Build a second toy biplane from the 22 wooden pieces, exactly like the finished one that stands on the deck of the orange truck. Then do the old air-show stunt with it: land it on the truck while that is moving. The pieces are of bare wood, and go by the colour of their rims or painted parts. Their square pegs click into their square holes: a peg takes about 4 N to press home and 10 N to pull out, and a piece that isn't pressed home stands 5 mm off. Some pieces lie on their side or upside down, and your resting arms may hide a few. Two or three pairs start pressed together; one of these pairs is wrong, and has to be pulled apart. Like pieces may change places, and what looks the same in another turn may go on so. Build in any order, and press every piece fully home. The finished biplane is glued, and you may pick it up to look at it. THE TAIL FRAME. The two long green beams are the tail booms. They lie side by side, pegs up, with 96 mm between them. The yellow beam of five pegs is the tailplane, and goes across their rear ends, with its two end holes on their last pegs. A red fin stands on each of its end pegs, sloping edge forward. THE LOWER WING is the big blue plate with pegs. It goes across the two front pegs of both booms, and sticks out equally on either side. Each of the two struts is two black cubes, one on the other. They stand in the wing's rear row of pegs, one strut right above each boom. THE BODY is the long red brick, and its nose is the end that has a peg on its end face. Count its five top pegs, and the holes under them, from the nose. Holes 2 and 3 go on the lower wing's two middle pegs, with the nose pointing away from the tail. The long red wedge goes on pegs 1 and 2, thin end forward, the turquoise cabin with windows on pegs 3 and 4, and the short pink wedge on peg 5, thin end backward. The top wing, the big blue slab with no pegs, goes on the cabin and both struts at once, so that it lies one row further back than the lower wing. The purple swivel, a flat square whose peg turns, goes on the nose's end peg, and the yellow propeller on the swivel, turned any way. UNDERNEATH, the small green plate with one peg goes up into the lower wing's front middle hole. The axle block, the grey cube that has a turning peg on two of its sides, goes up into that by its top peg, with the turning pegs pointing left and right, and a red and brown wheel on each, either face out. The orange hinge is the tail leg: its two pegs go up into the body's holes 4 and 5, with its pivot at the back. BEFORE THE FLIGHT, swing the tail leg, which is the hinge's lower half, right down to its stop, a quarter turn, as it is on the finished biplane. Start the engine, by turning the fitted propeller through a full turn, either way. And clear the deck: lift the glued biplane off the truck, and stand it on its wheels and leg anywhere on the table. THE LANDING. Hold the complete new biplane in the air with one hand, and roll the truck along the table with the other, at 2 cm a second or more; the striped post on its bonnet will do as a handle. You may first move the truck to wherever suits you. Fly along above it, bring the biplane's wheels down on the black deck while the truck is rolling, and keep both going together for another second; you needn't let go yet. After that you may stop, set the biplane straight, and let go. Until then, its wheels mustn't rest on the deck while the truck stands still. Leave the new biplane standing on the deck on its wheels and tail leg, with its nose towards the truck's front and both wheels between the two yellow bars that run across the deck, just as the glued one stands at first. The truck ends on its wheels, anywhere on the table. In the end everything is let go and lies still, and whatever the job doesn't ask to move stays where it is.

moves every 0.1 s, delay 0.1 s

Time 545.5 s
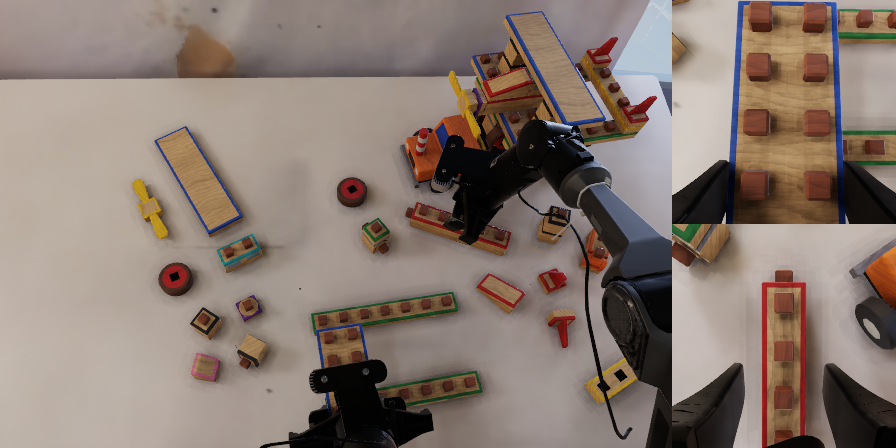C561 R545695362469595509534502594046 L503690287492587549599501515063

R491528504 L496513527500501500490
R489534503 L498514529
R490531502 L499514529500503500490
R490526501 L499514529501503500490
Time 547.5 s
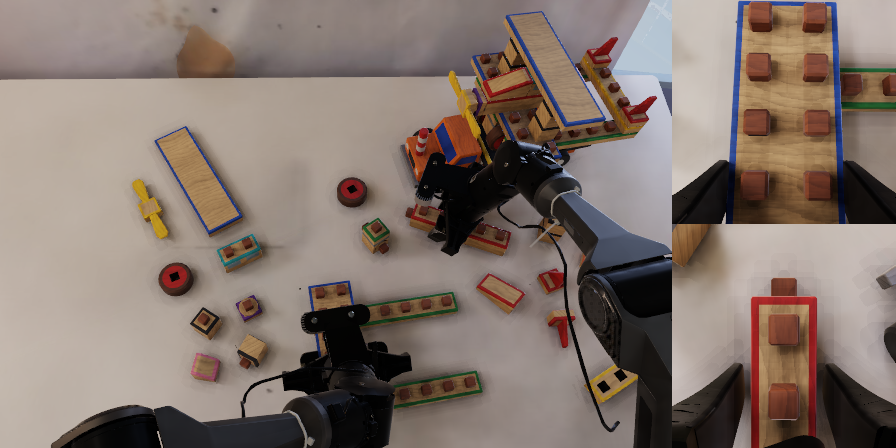C561 R540708363469595509534502594046 L500701307492586550599502514063

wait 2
L499501500500499499490
L498502500500498499490
L498503500
L498503501
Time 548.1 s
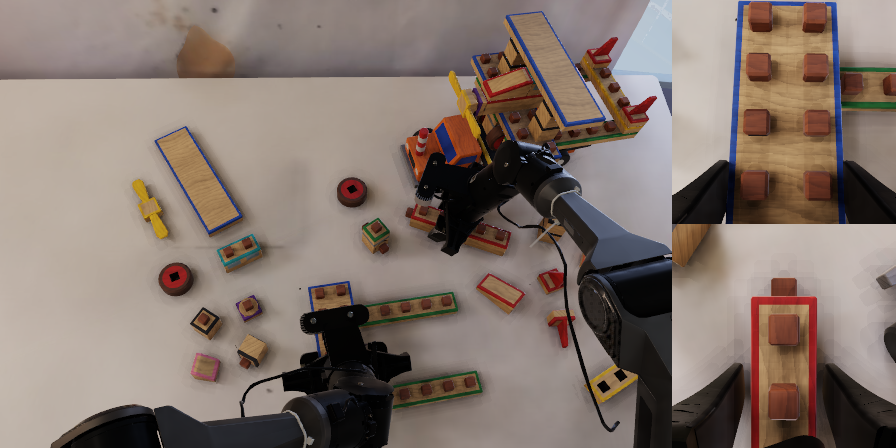C561 R540708363469595509534502594046 L500701307492586550599501515063

L499503501
L499502500502499500490
hold
hold
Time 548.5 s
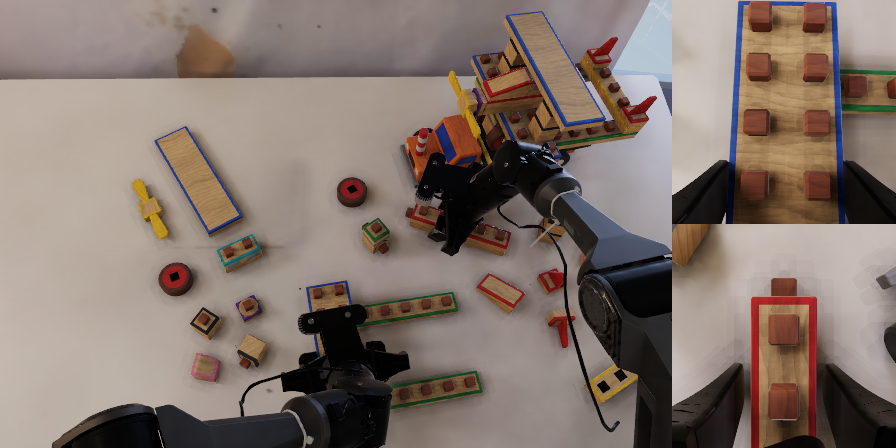C561 R540708363469595509534502594046 L499701307492586550599500516063

hold
hold
L500502499
L500502499501500501490
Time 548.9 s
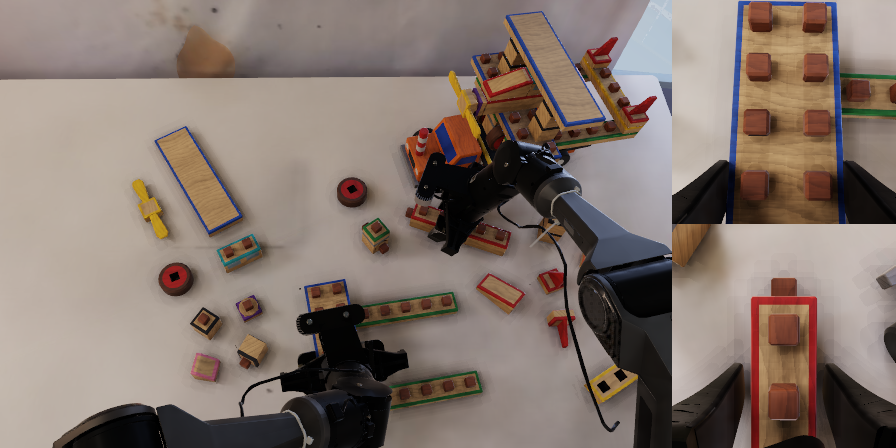C561 R540708363469595509534502594046 L499702308491586551599500517063

L501501499502500501490
L500502499
L499502500503500501490
L499501501503500501490
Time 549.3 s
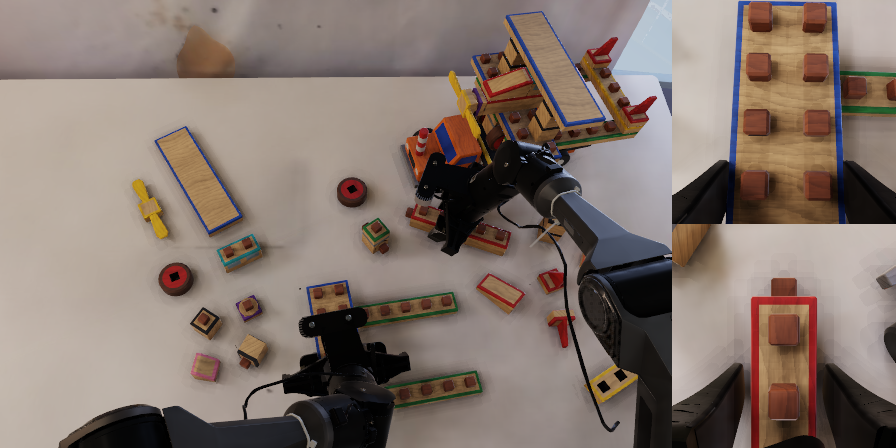C561 R540708363469595509534502594046 L499702307491585552599500516063

L500501501504500501490
L500502501504500501490
L500501501503499501490
hold
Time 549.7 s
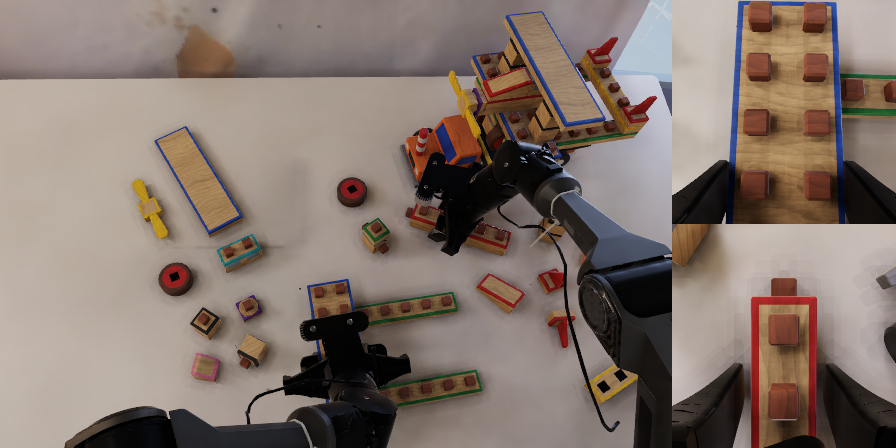C561 R540708363469595509534502594046 L500702308491583556599500516063

L499502500
L499503500
L498503500
L499502500
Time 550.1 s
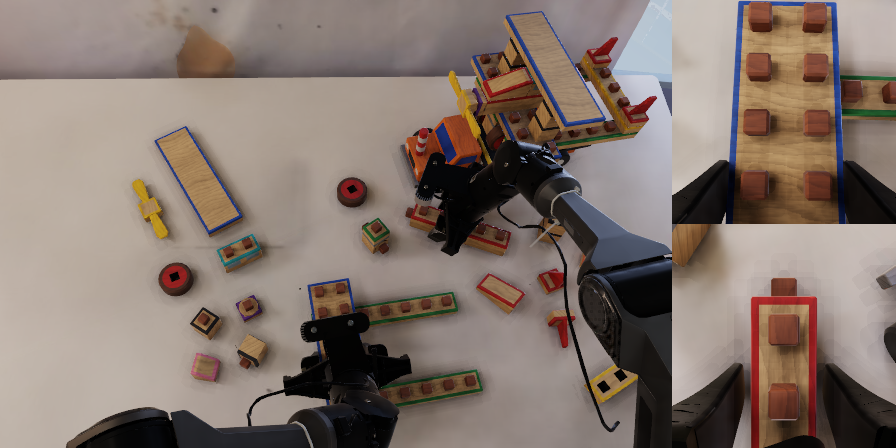C561 R540708363469595509534502594046 L500702308491582556599500516063

L499502500
L499502500
L498503498500501500490
L497503496500502501490
L497503497
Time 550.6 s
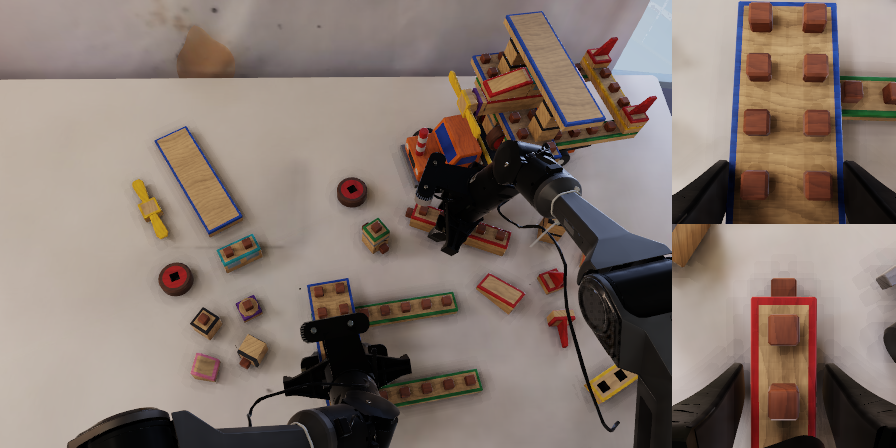C561 R540708364469595509534502594046 L500702308491582557599500516063

L497504497498502501490
L497504497498502501490
L497504497498502501490
L498504496498502501490
L498504496498502501490
L497504497497502501490
L497504497496502500490
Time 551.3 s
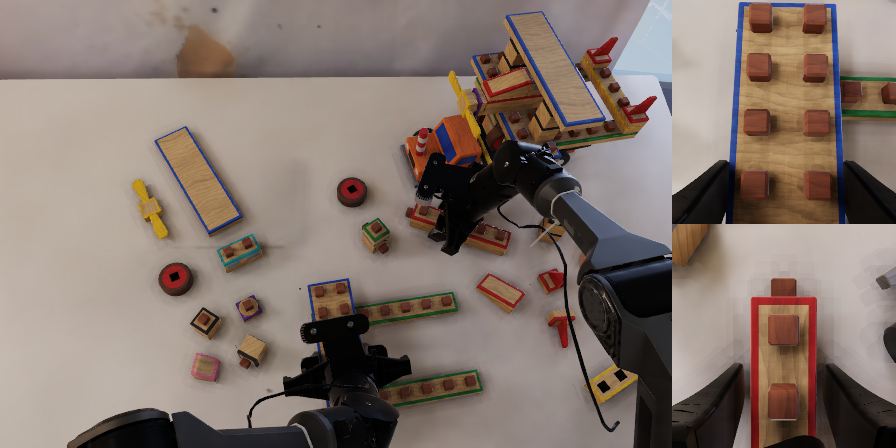C561 R540708364469595509534502594046 L500702308492582557599500515063

L497505497496501500490
L497504497496500500490
L498503499496499501490
L498504499496499501490
